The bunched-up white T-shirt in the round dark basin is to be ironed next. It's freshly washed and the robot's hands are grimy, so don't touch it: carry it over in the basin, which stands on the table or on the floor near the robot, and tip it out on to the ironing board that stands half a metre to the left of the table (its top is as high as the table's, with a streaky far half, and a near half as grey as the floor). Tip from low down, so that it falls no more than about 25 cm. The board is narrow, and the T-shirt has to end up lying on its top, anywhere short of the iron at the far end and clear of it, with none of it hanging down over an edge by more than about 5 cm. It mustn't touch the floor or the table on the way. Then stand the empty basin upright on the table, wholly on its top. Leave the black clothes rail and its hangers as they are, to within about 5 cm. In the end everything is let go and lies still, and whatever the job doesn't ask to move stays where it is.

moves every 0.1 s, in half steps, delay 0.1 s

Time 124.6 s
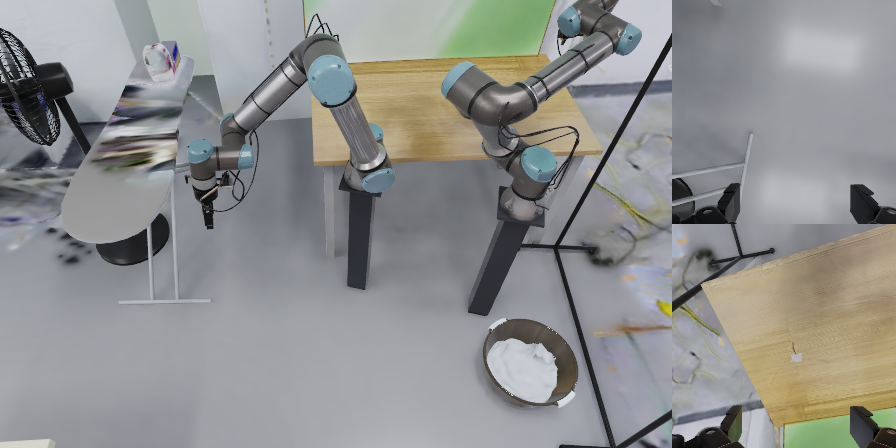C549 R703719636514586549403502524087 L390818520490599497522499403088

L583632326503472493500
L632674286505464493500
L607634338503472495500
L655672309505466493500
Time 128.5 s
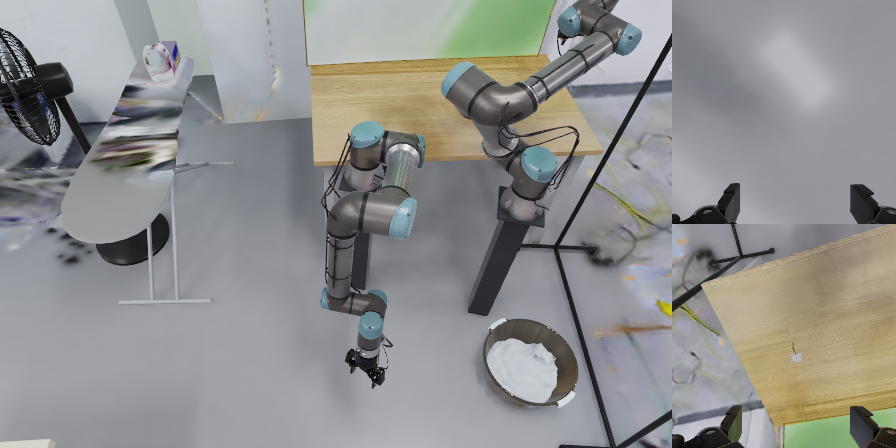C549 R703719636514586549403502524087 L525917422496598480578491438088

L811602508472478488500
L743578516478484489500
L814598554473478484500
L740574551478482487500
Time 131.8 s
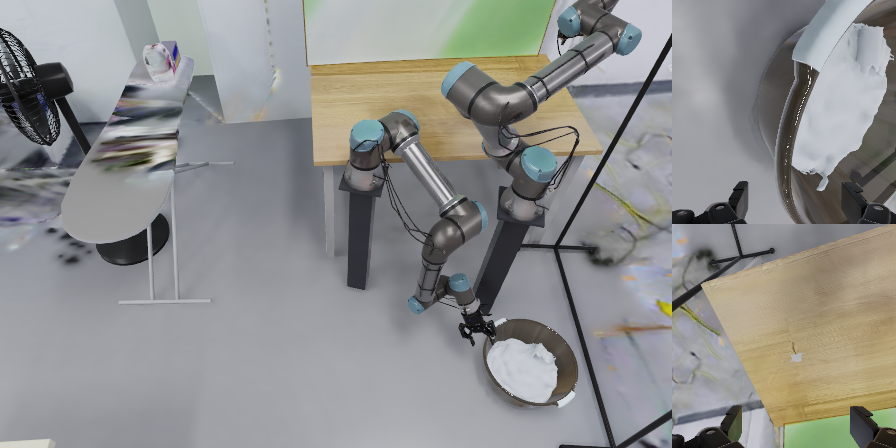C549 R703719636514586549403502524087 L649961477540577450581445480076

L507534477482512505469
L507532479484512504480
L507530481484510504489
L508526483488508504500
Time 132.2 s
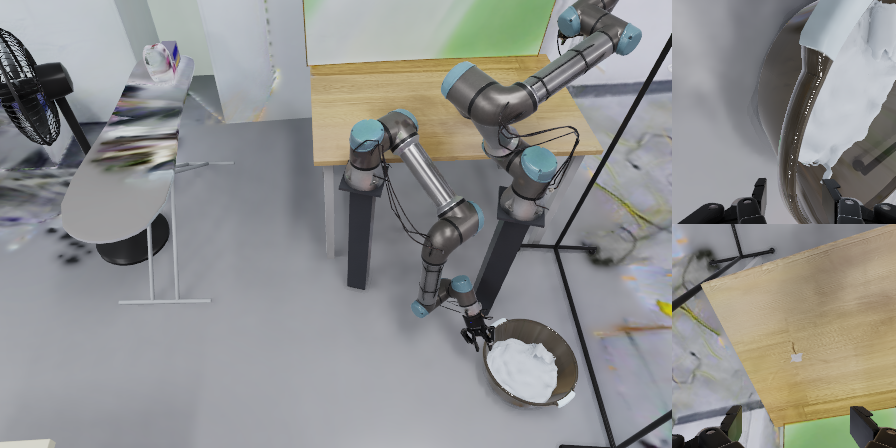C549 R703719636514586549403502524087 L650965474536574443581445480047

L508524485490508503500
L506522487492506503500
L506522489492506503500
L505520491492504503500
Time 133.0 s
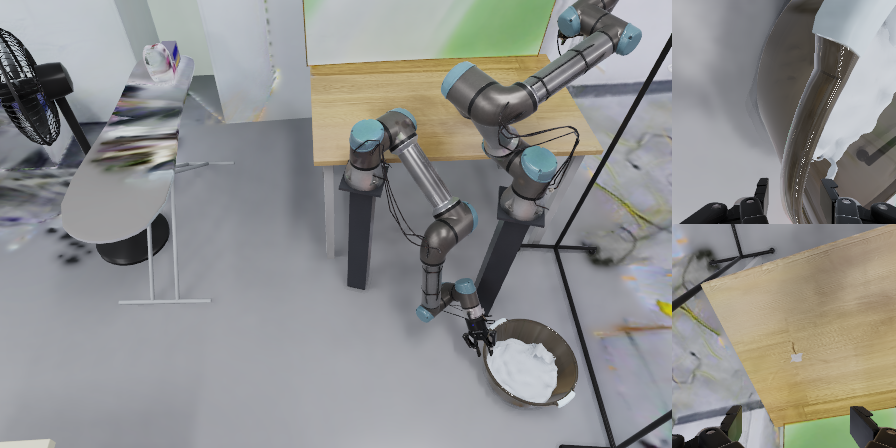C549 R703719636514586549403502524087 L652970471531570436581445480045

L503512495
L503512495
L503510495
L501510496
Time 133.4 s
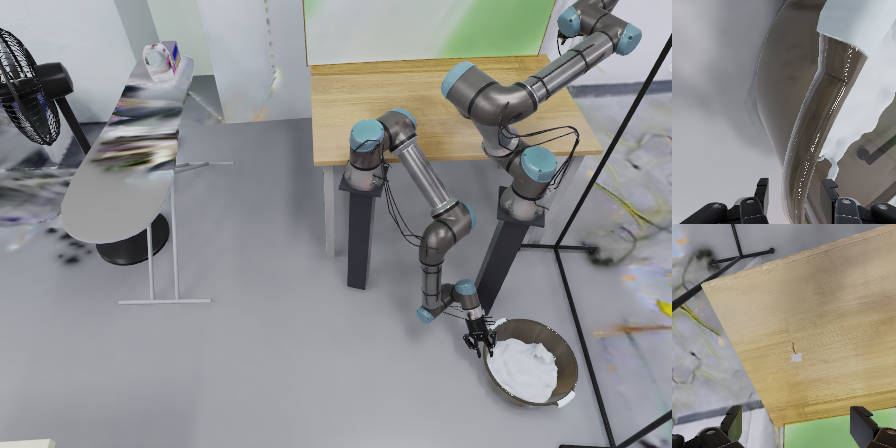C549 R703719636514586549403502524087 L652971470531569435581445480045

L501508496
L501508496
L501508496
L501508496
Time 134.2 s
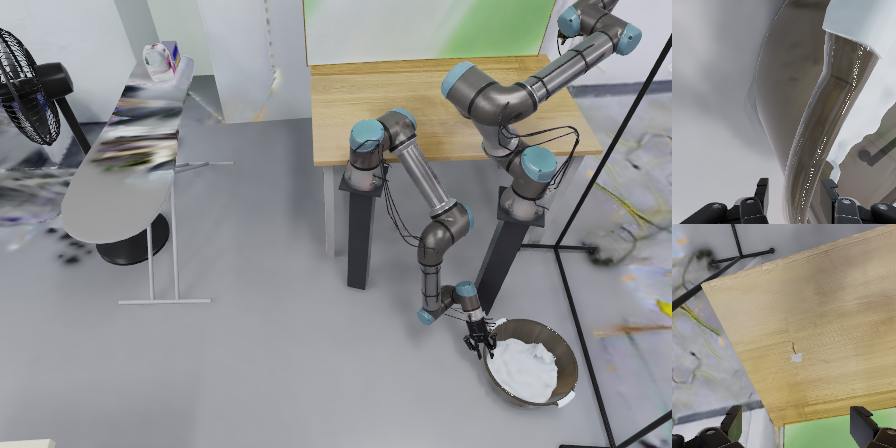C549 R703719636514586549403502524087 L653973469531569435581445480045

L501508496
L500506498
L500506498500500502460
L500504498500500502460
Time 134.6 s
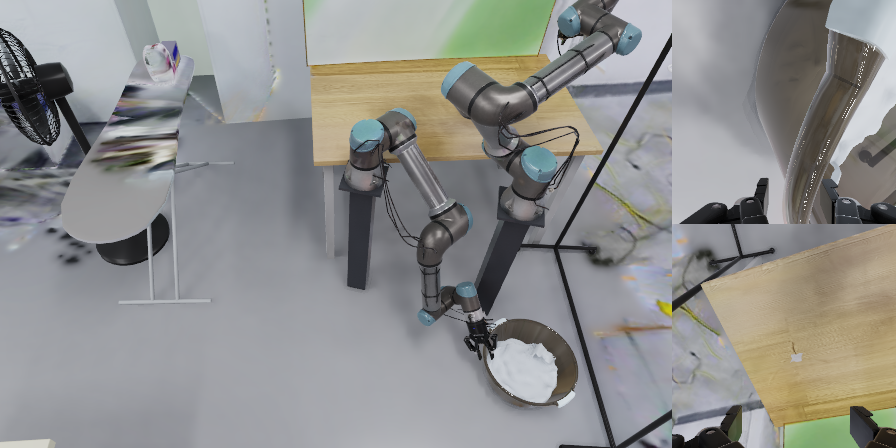C549 R703719636514586549403502524087 L653974469531569435581445480045

L500502498500500502460
hold
L500500500500500500467
L500500500500500500481
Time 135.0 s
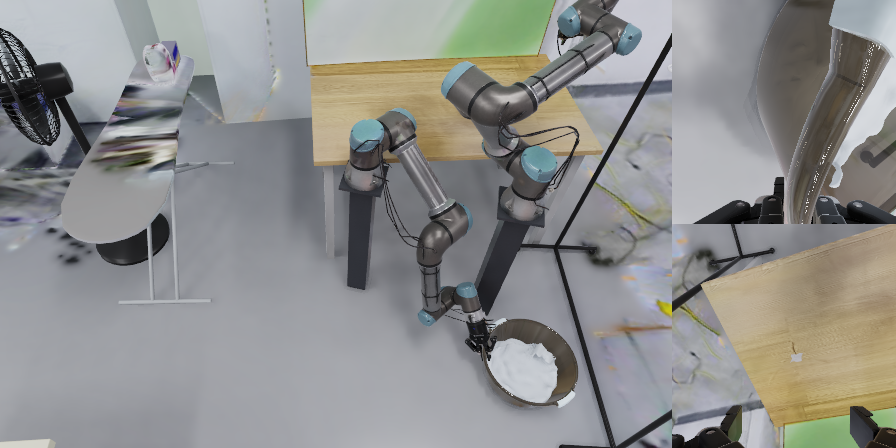C549 R703719636514586549403502524087 L653974469530569435581445480019

L500500500500500500482
L500500500500500500482
L500500500500500500482
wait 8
L487478496
L474456492
L455420485
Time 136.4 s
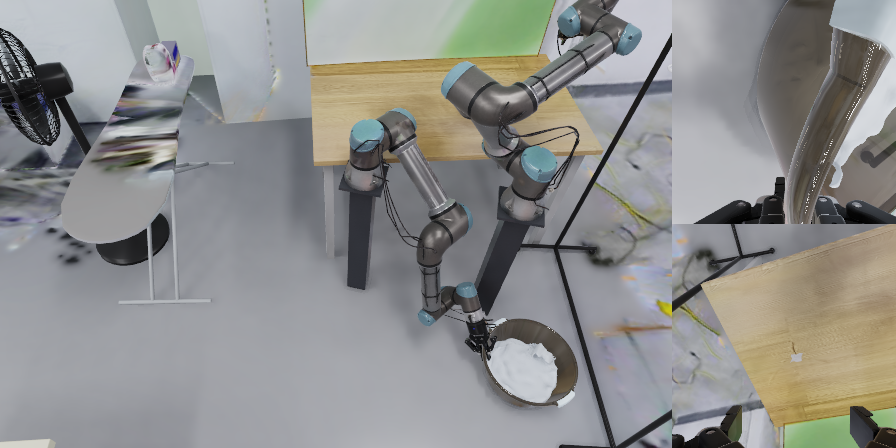C549 R703719636514586549403502524087 L653974469530570435581446480018

L443386472
L430362468
L420346466
L437376473
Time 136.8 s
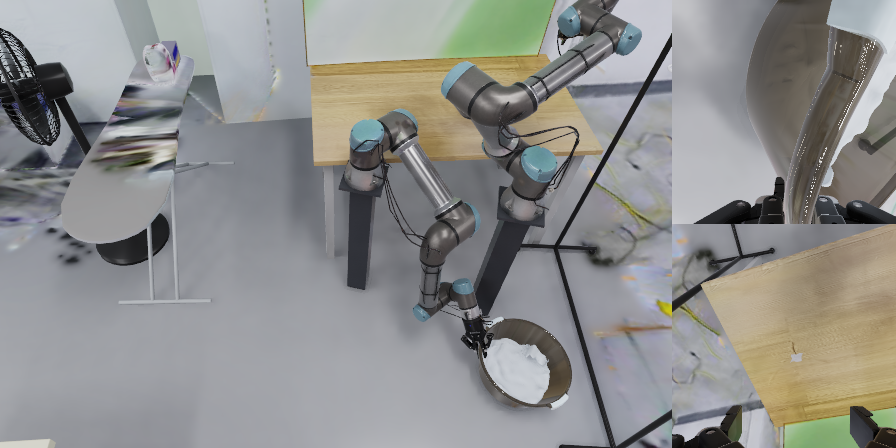C549 R703719636514586549403502524087 L647966467530570435582446479019

L433370472
L429368472
L419356470498498498490
L410344469
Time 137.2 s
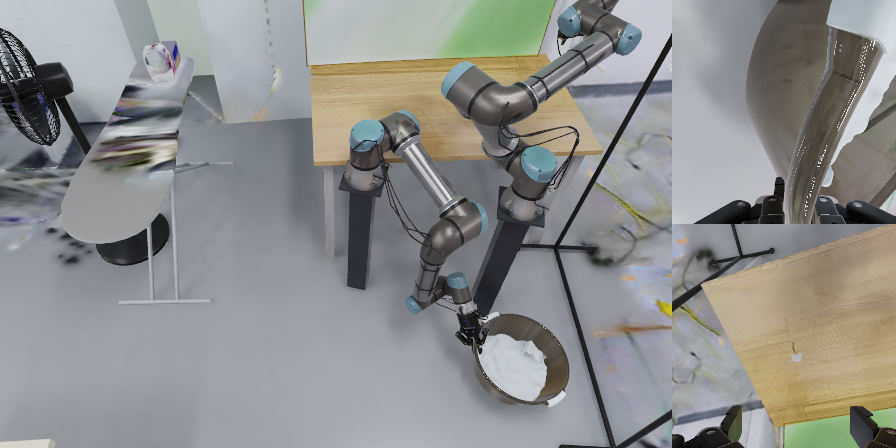C549 R703719636514586549403502524087 L637948464530570435582446479019

L429376474
L425374475
L421370475
L409360475
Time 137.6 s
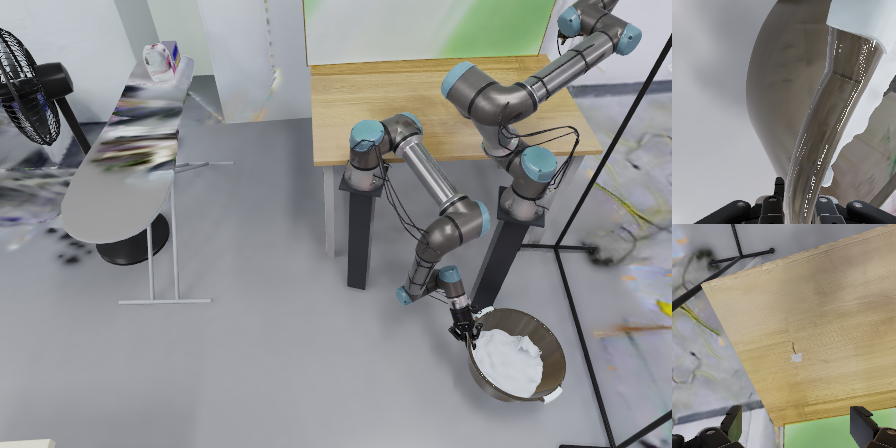C549 R703719636514586549403502524087 L627933462530570436582446480019

L401350472
L422382477
L418380478498498498490
L414376479
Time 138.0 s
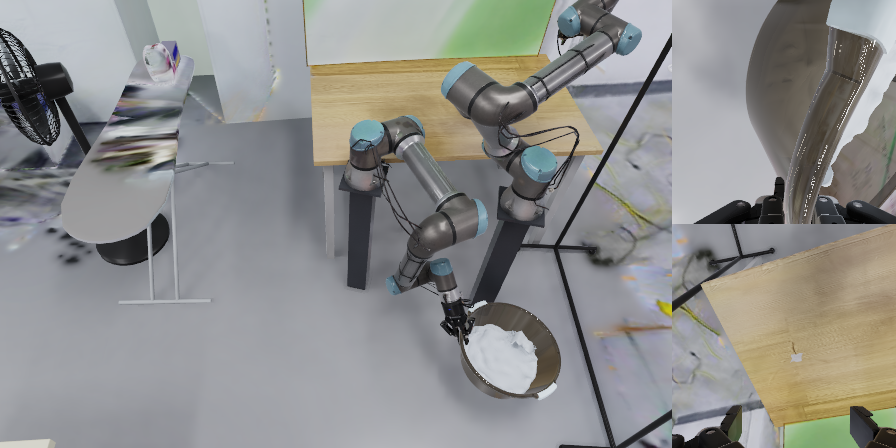C549 R703719636514586549403502524087 L616918459531570436582446480019

L402366478
L393356478
L416386482
L412384483
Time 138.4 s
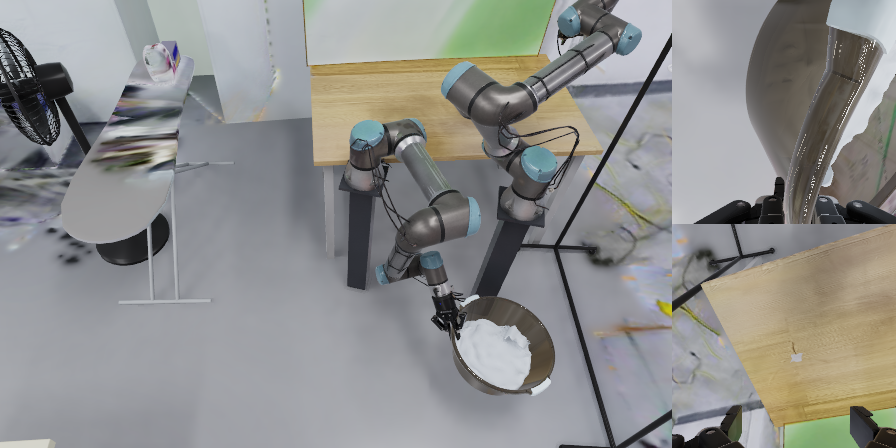C549 R703719636514586549403502524087 L605903457531570436582446481019

L409382483498498498490
L396370483
L386362481
L411390485
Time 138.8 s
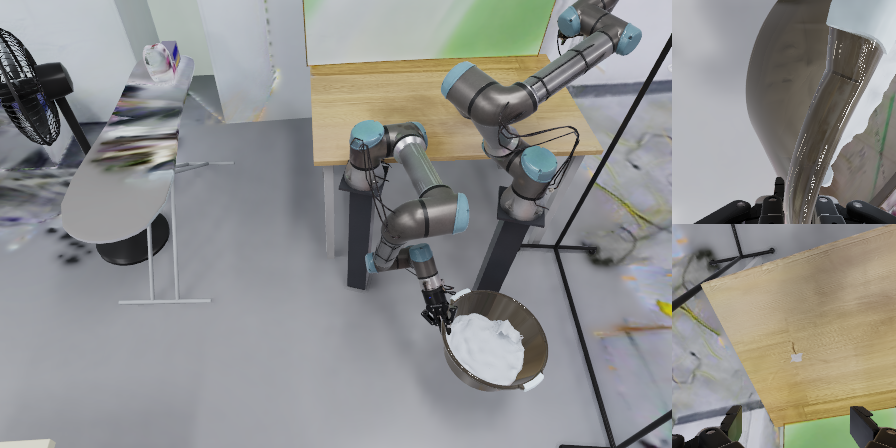C549 R703719636514586549403502524087 L594890455532570436582446481019

L407388486
L401386487
L389376486498498498490
L379368488
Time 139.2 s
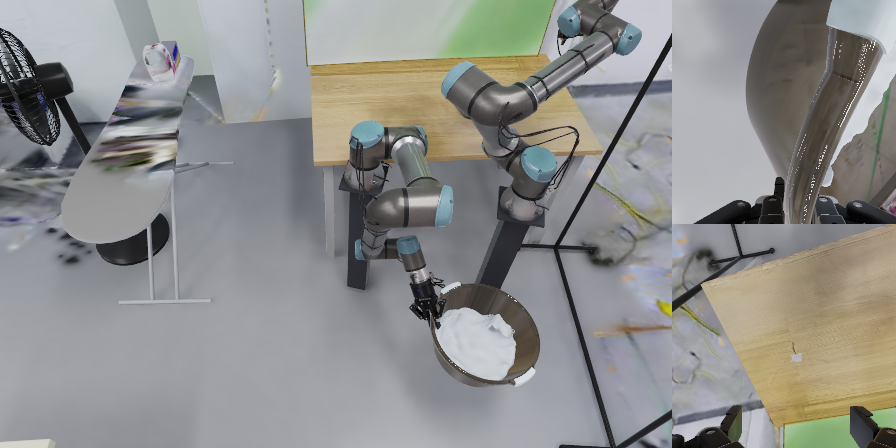C549 R703719636514586549403502524087 L582876454532570436582445482019

L405396490
L401394491
L398392491500498500490
L385382491
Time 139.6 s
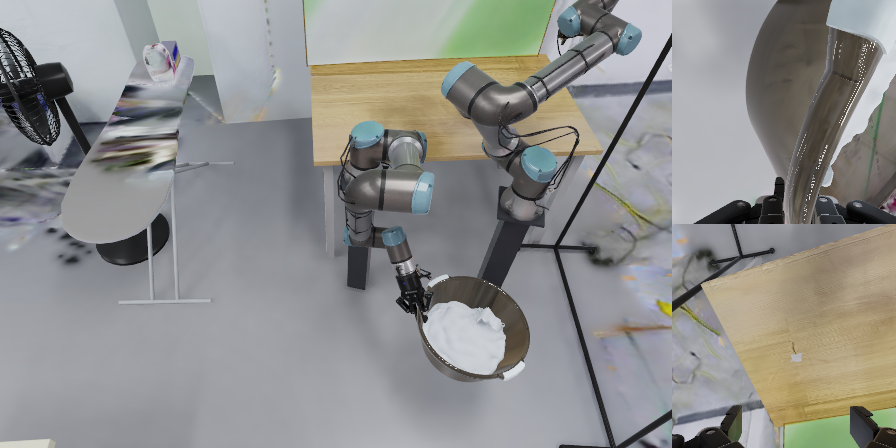C549 R703719636514586549403502524087 L569863453533569436582445482019

L375374491
L367370492
L398400495
L396398495498498500490
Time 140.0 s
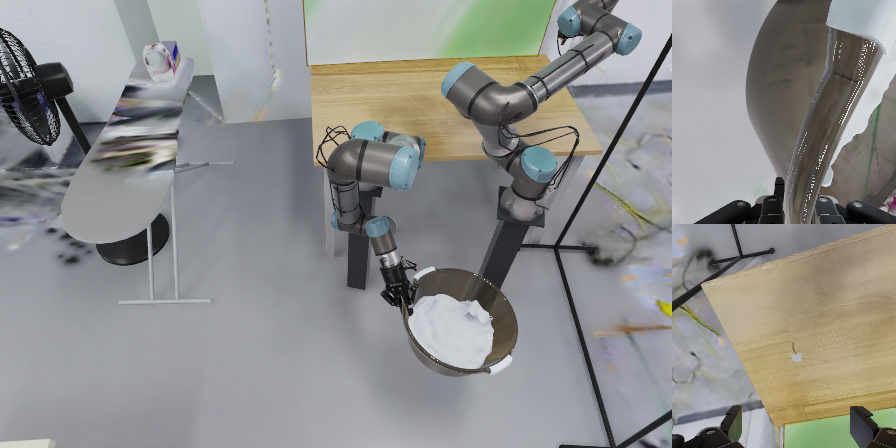C549 R703719636514586549403502524087 L555849451533570437582445483019

L392396496
L380388496
L370380495
L364376496498498502490
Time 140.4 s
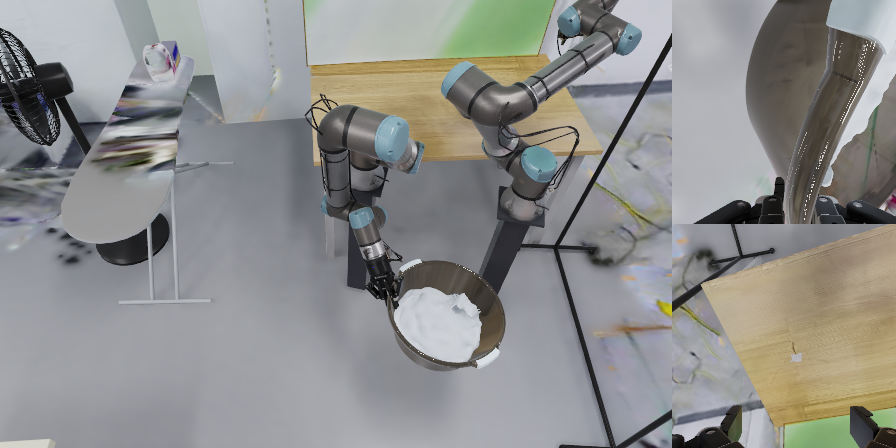C549 R703719636514586549403502524087 L541837451534570437582445483019

L394404498
L393402500
L389400501
L376392498
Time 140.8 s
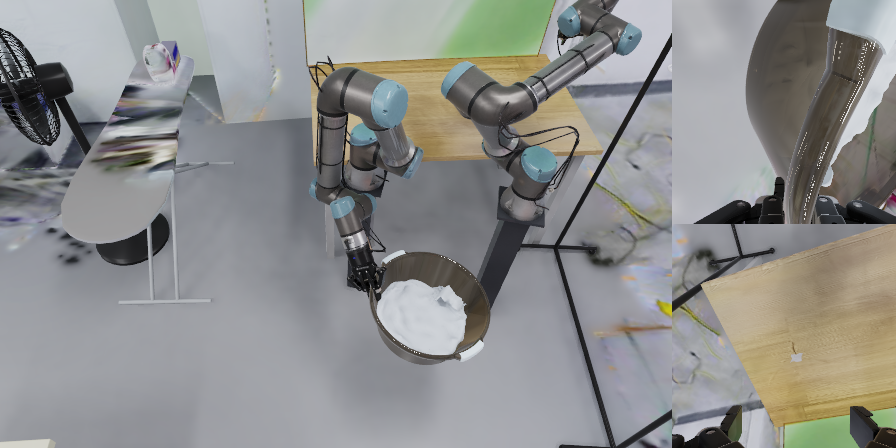C549 R703719636514586549403502524087 L527824451533570437583446484019

L364384498
L393408500
L389406501498498500490
L385404501
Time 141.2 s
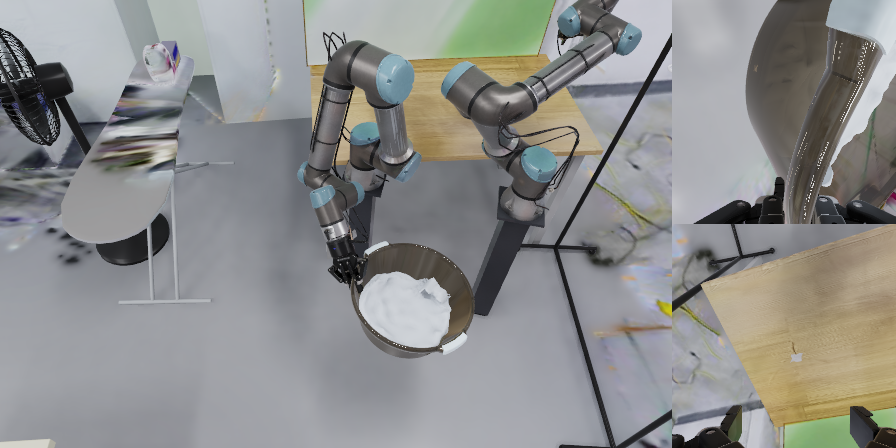C549 R703719636514586549403502524087 L513812450533570437583446484019

L373394501
L361386501
L391410500
L387408503498498502490
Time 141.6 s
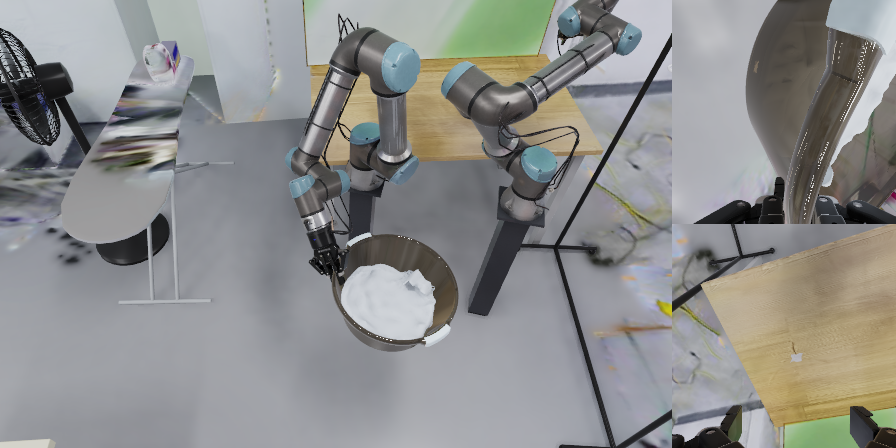C549 R703719636514586549403502524087 L498801450534570437583446485019

L383406503
L371398503
L359390503
L389412503
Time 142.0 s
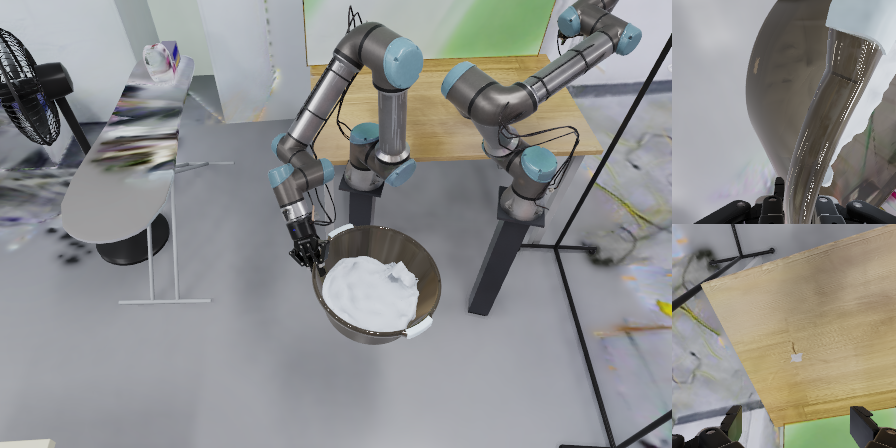C549 R703719636514586549403502524087 L484791451534570437583447485019

L385412503
L381410504
L369404506500498502490
L361398505
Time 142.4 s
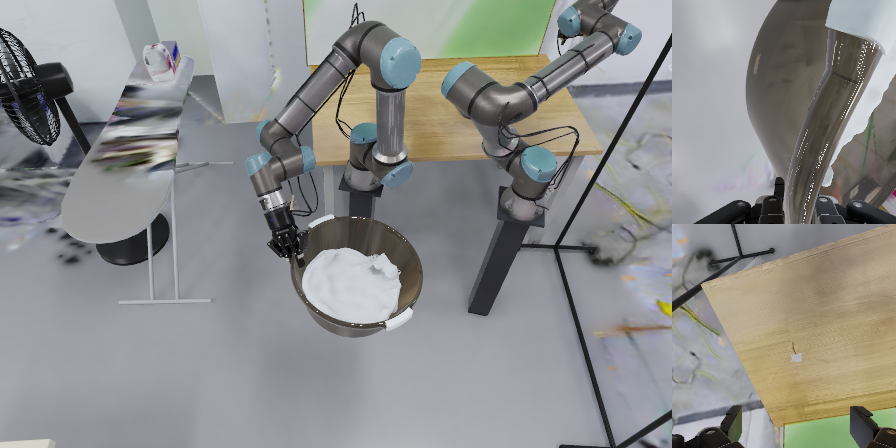C549 R703719636514586549403502524087 L471782451534570437583447486019

L369408506
L382418506
L416440505
L444460504
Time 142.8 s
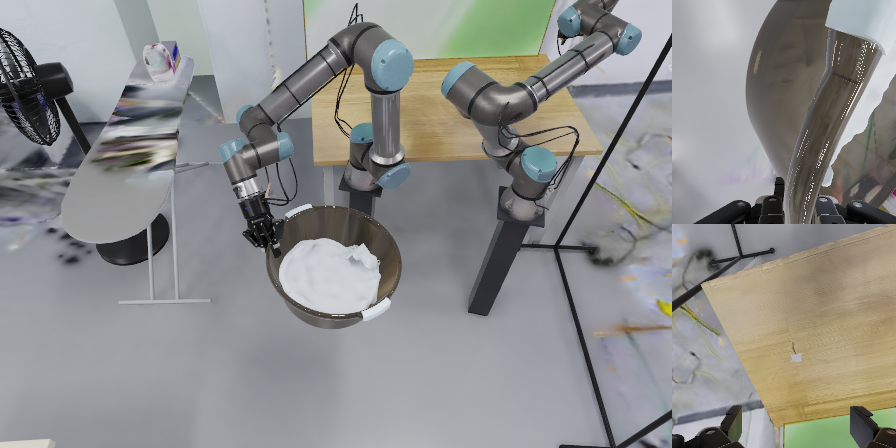C549 R703719636514586549403502524087 L455770452534571438584447486019

L468476503
L484488500
L492494501
L496496501
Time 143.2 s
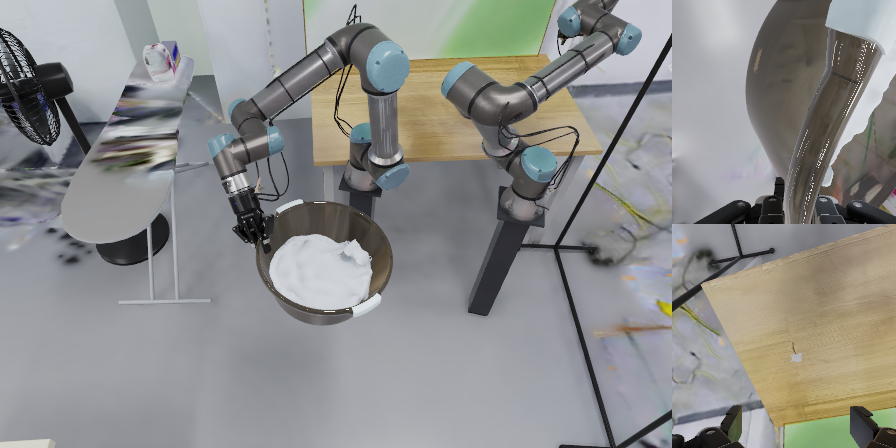C549 R703719636514586549403502524087 L449766452534571438584447486019

L498496500
L498498500
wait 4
L480498503500502502490
L417492515501510510490
L322484539505520519490
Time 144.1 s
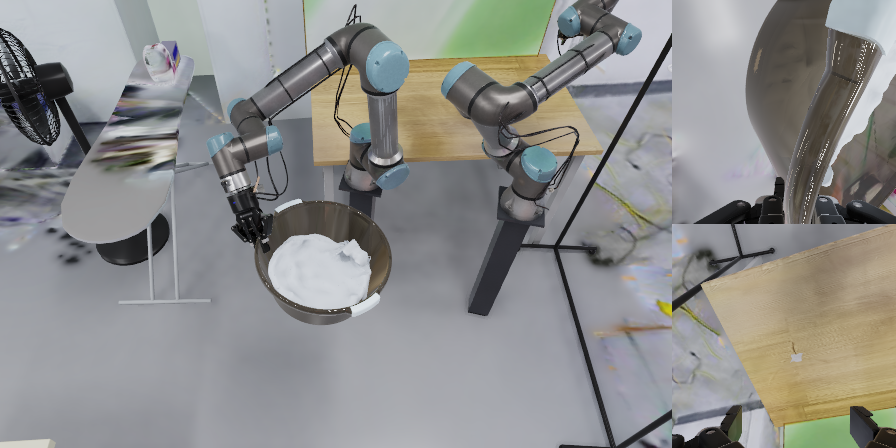C549 R703719636514586549403502524087 L448765452534571438584447486019

L209472580509534533490
L242476575508530529490
L303482562507524521490
L241474606510532529490
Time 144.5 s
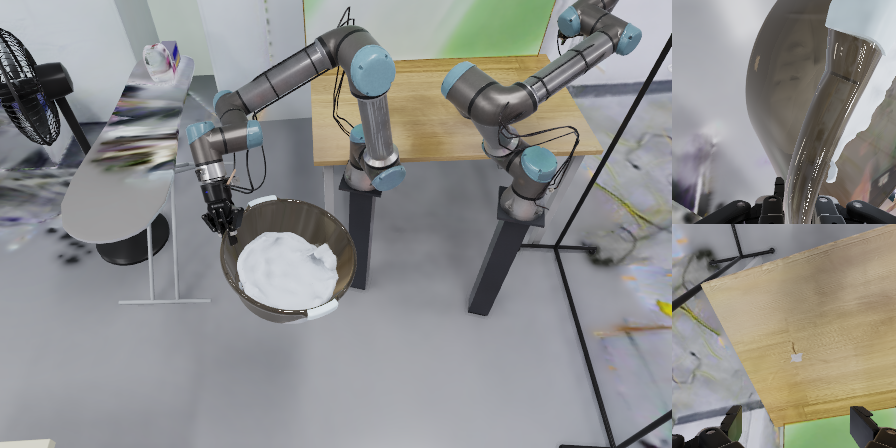C549 R703719636514586549403502524087 L422762458520575437587457476019

L299480587508524523490
L189464664513540534490
L250470639512532528490
L309478612509526521490
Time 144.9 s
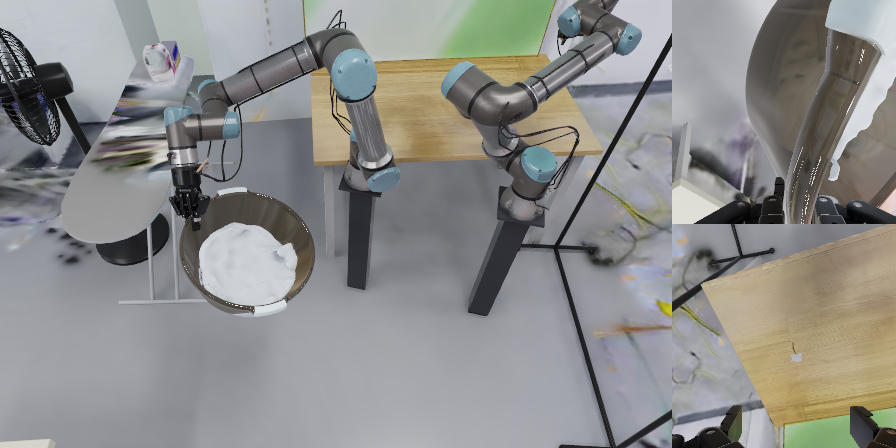C549 R703719636514586549403502524087 L393759470504578438587467464019

L233464690517538530490
L291472655514532524490
L330476631511526521490
L255460727519542530490
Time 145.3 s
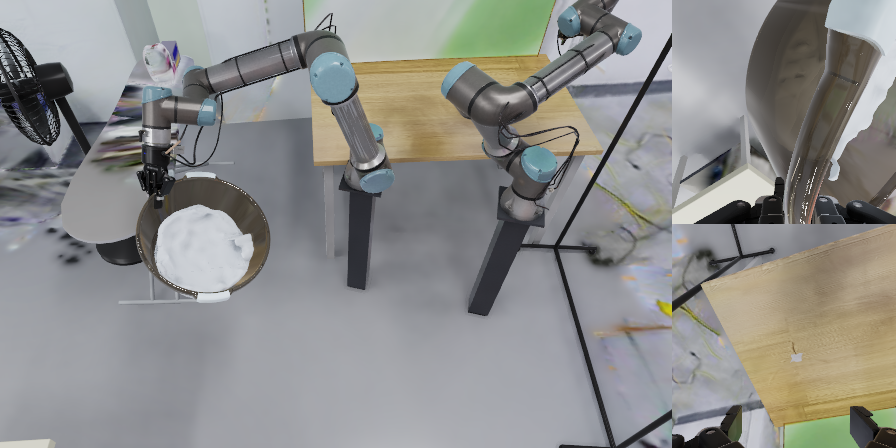C549 R703719636514586549403502524087 L365756488487581443585479451019

L306468687514534524490
L342474657513528520490
L281456762520542527490
L328466716515534522490
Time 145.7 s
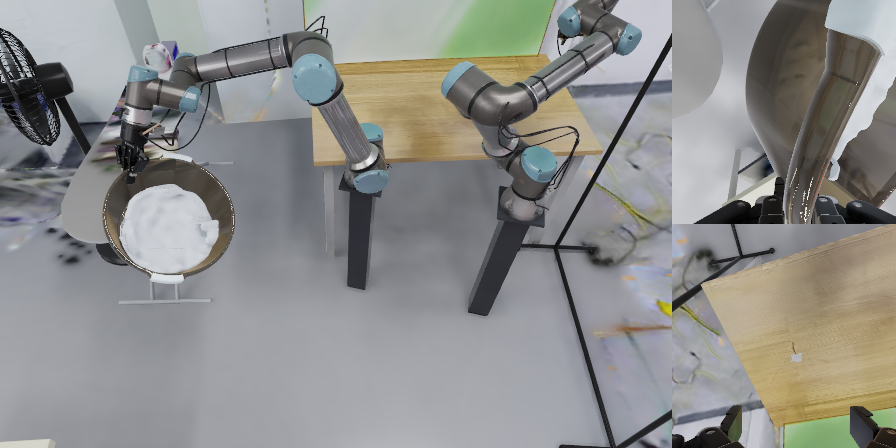C549 R703719636514586549403502524087 L342752510471582451578491439019

L361472679513528518490
L319454786520542527490
L359464734517534522490
L388470693515528518490
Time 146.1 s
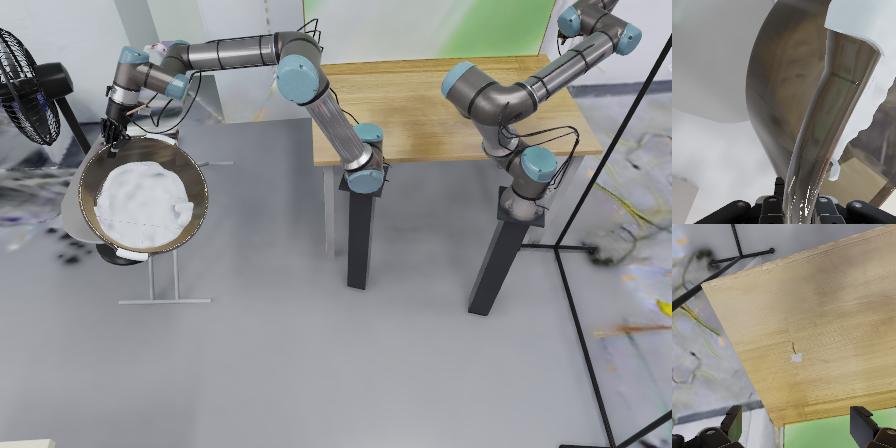C549 R703719636514586549403502524087 L324748532459582459571500429019

L361452796522542523490
L394462736517534518490
L416468695514528514490
L404454786519540519490
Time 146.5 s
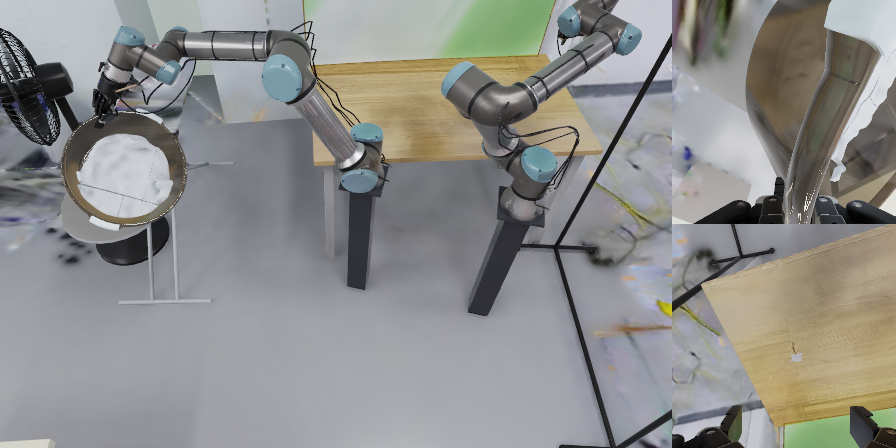C549 R703719636514586549403502524087 L306743566445580474557513419019

L429464727517532516490
L420448826524546523490
L444460757519536517490
L451450803521542519490
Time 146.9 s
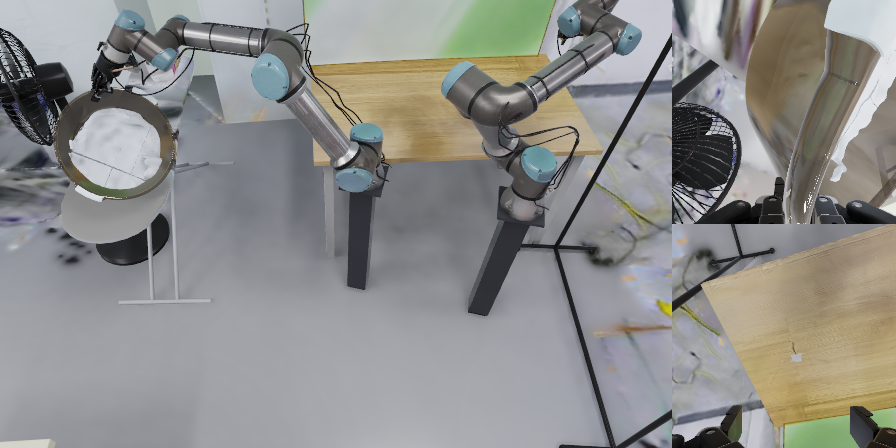C549 R703719636514586549403502524087 L296738596437577489543523413019

L470464727516532514490
L477462734516532514490
L487468694514528512490
L493476643511520508490
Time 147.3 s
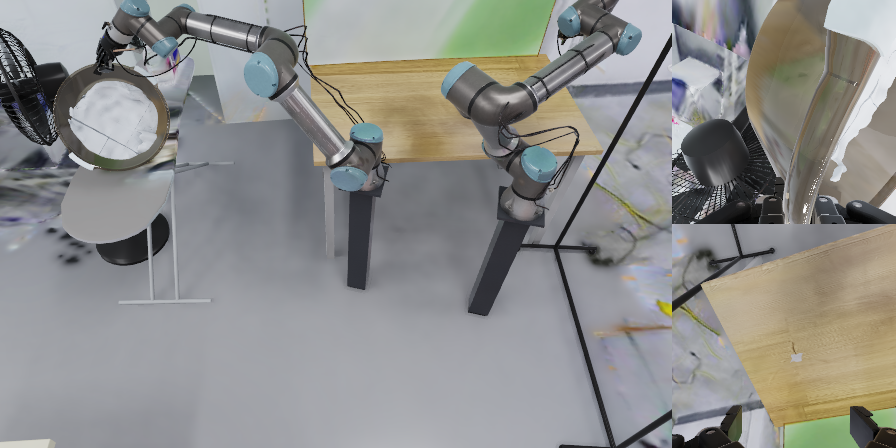C549 R703719636514586549403502524087 L291733627431573504528532410019

L498484593507514505490
L500490551505508503490
L500496526
L498498512
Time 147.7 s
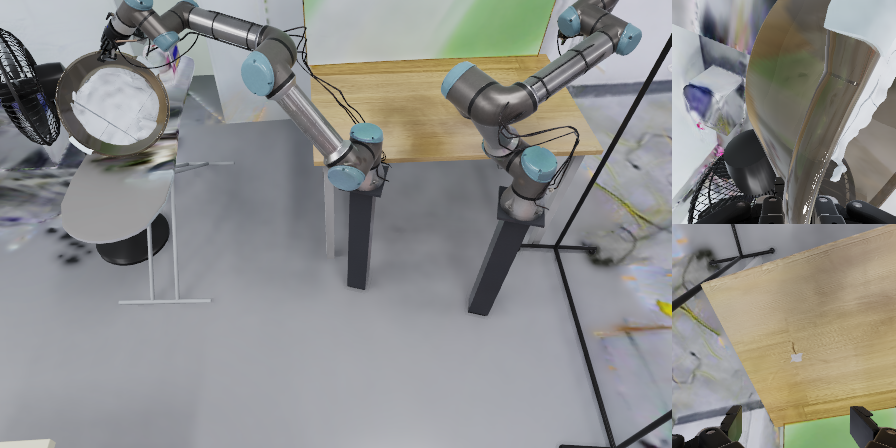C549 R703719636514586549403502524087 L291731640430571511521535409018

L499498506
L499500504
hold
hold
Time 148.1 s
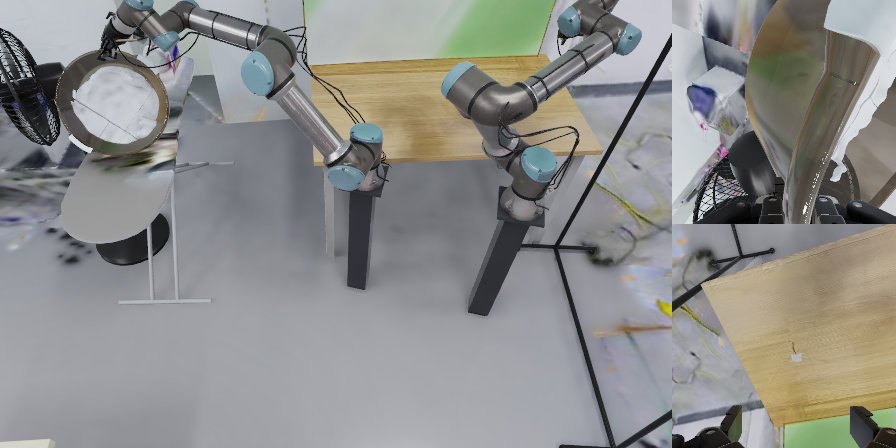C549 R703719636514586549403502524087 L291730642430570512520536409018

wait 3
L500500490509500503490
L501500482517500506490
L502500475526500508490
L503494469532500511490
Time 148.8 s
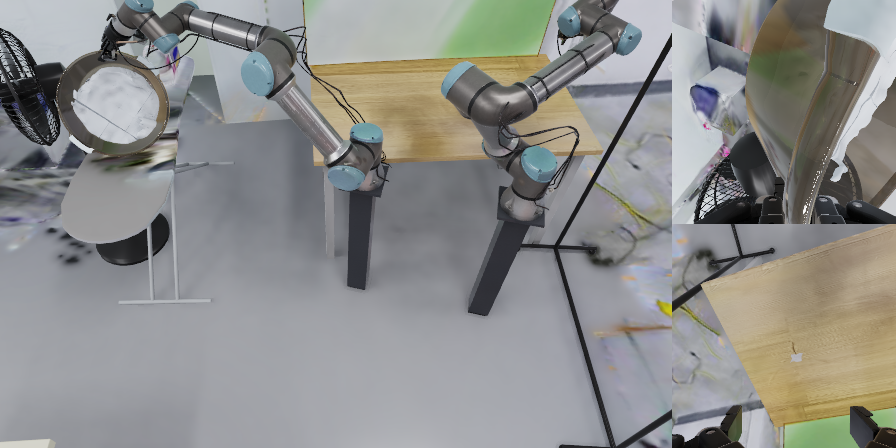C549 R703719636514586549403502524087 L290732641429569514520539410018

L503494469536502513490
L504496471536502513490
L506496471538502512490
L506496471538502512490
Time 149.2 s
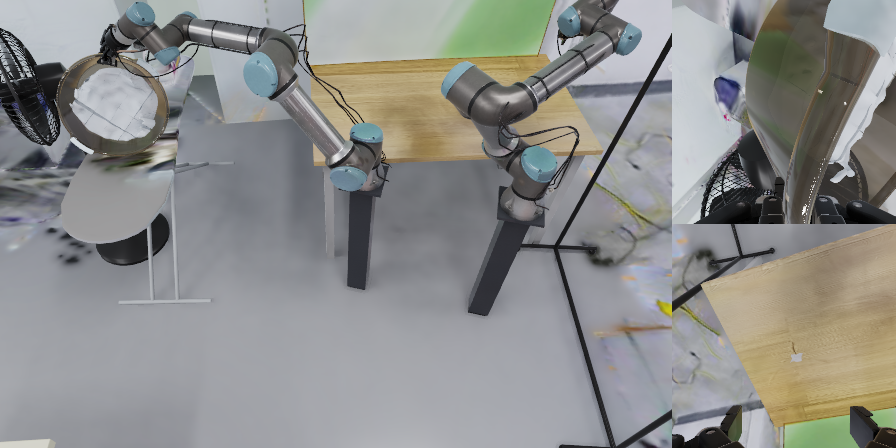C549 R703719636514586549403502524087 L290732638426563524517552416018

L506496471538502512490
L506496471538502512490
L505494469538504512490
L505494467538504512490
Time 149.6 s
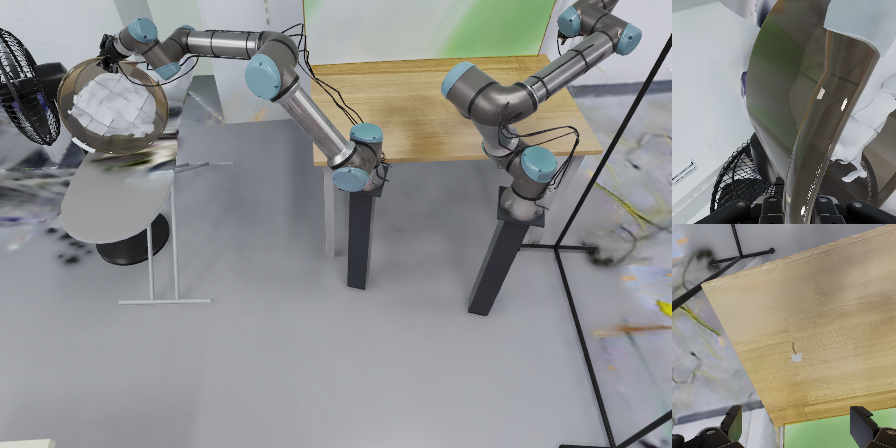C549 R703719636514586549403502524087 L291732635424555534514565426018

L506490463536502513490
L506490459536502513490
L505492455536500513490
L505492453536500513490
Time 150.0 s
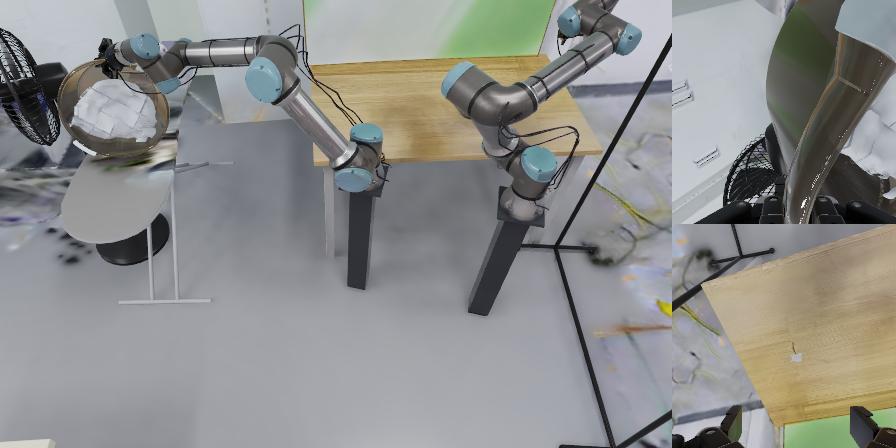C549 R703719636514586549403502524087 L291731631421544543509577437018

L505492453536500513490
L507492450536500513490
L507490450536500513490
L507490450536500513490
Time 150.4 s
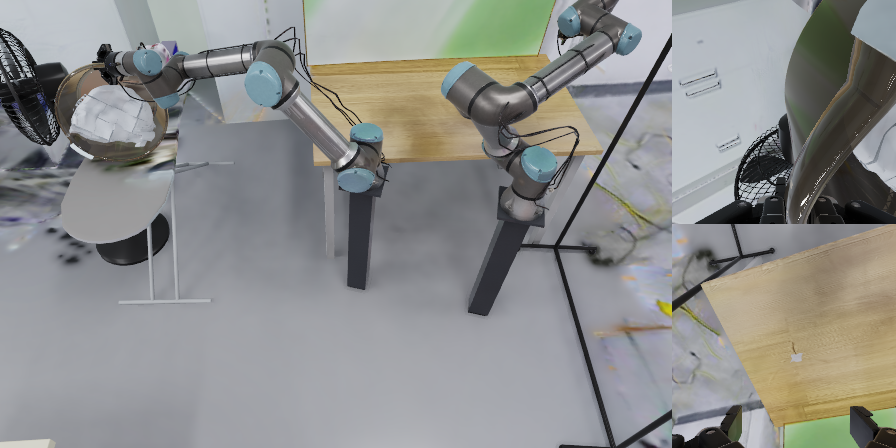C549 R703719636514586549403502524087 L292729626419533549504586449017

L506494461528500510490
L506494463528500510490
L506494461530500510490
L505494469524500509490
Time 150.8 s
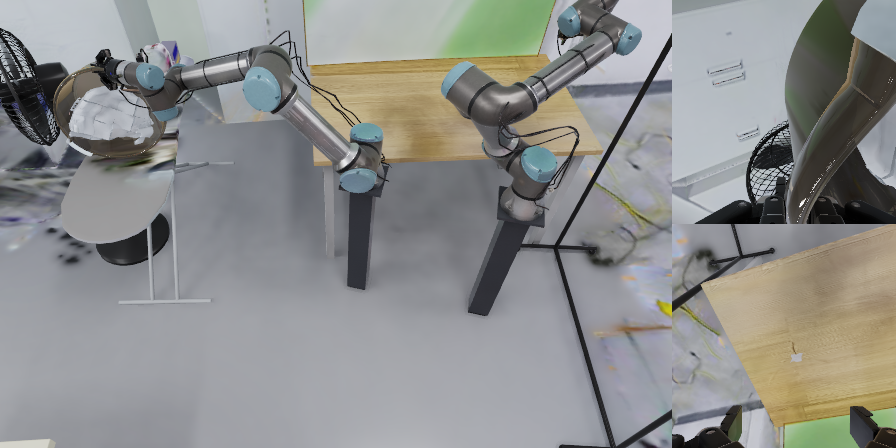C549 R703719636514586549403502524087 L292728621418522552500592461017

L505494465526500508490
L504494461528500510490
L503494467523500507490
L505492463526500508490
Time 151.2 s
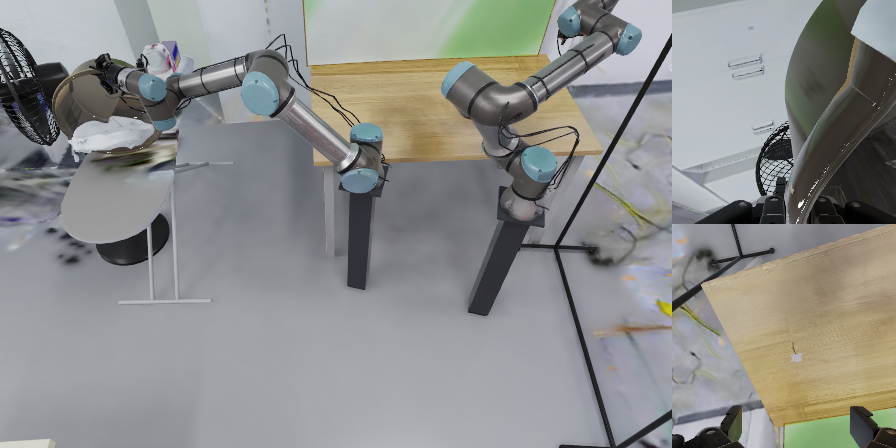C549 R703719636514586549403502524087 L293727617417513554496596471017

L504490461526500510490
L505492467522500509490
L507490465524500509490
L506488463526500510490
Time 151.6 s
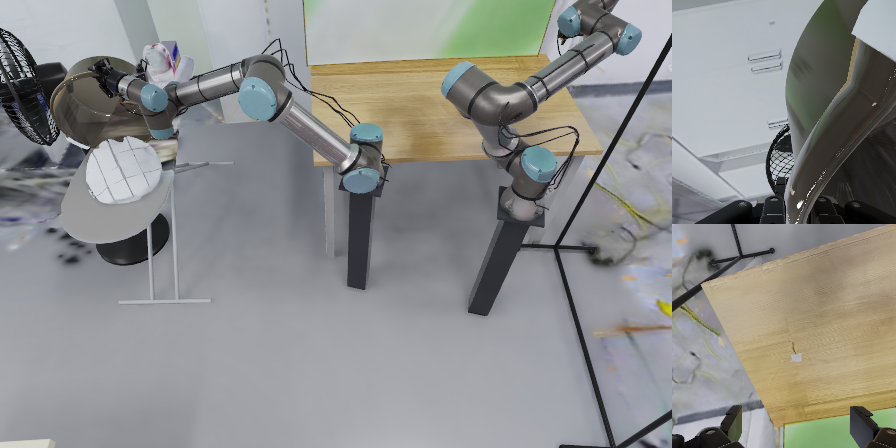C549 R703719636514586549403502524087 L294726612417504555492598481017

L505490469524500509490
L514474470526500508490
L524458470528500510490
L532436473532500511490
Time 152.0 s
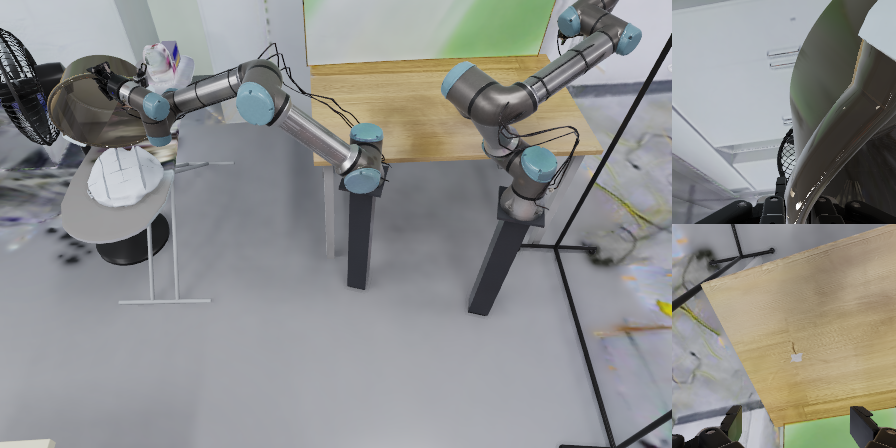C549 R703719636514586549403502524087 L295724609417495555488599491017

L541420476534500513490
L545406479536500513490
L550394482536500513490
L541412488528500510490
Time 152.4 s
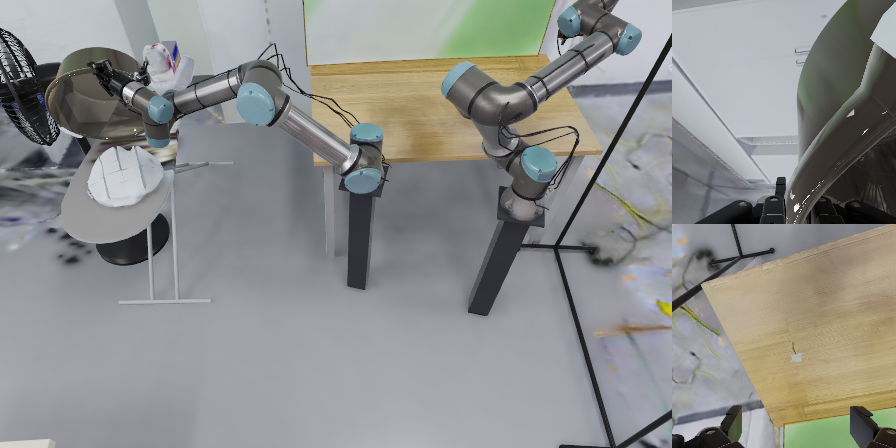C549 R703719636514586549403502524087 L299716606417483554484599505017

L529438492519500507490
L518462497511500504490
L510478499506500501490
L506486499
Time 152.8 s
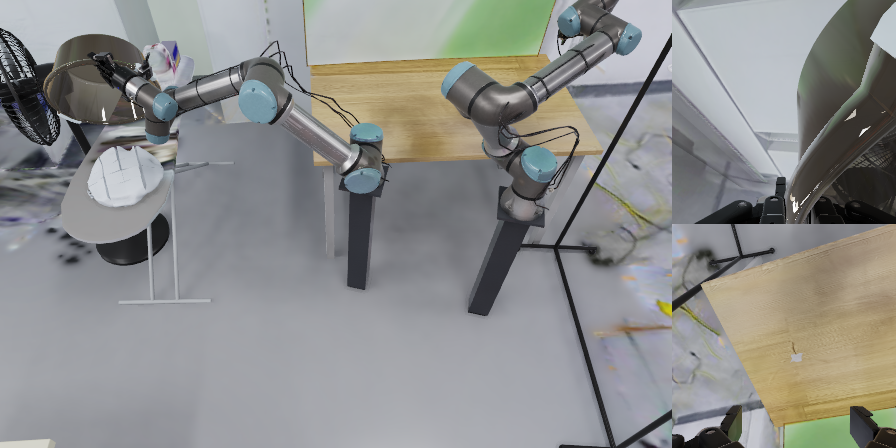C549 R703719636514586549403502524087 L302708605418476552480597514017

L504490499
L502494500
hold
hold
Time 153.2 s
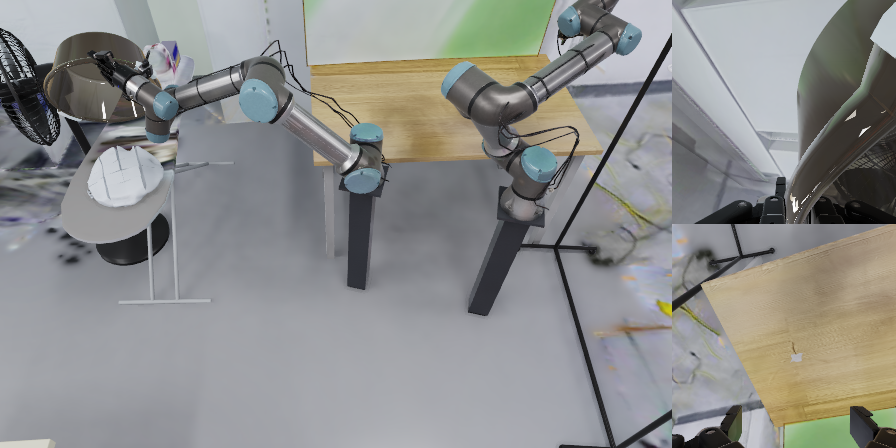C549 R703719636514586549403502524087 L303707605418475552480597515017

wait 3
L499502508
L498500527497500496490
L496498557493500493490
L496496596488500488490
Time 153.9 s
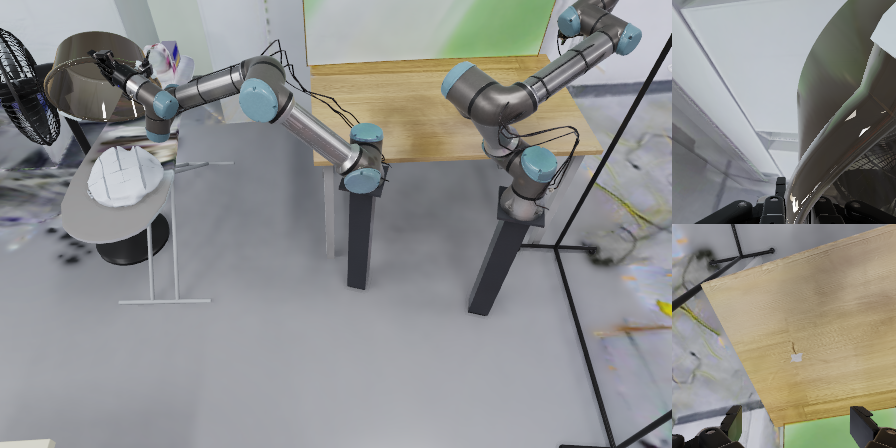C549 R703719636514586549403502524087 L303707606418476552481597515017

L501498637483500482490
L509502679476500477490
L524510715468500473490
L547520744459502468490
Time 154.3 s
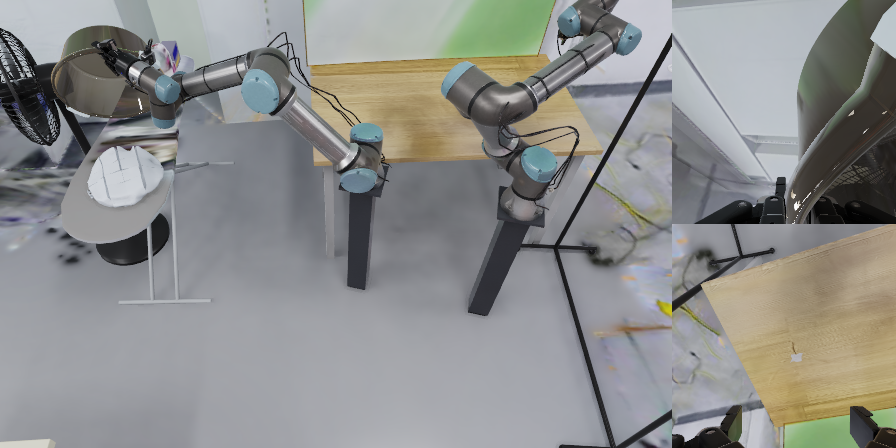C549 R703719636514586549403502524087 L303706621416485553487599509017

L574532766448504465490
L568528706458504474490
L595540714449508473490
L626552718440512475490
